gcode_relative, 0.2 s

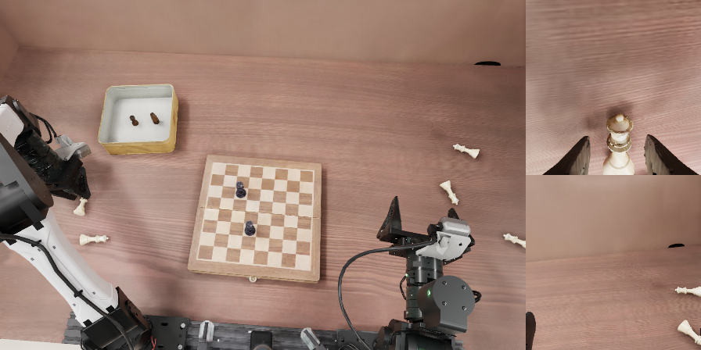R 245 -281 188, 99 -12 -4, -12 -99 -7, 96. L 287 453 24, -24 -25 -94, 3 -97 25, 36. Camera 2 -6 809, 42 3 -90, 7 -100 0

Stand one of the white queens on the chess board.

T2 G91 G1 X0.5 Y0.0 Z0.1 A0.4 B-0.1 C-0.1 S35.8
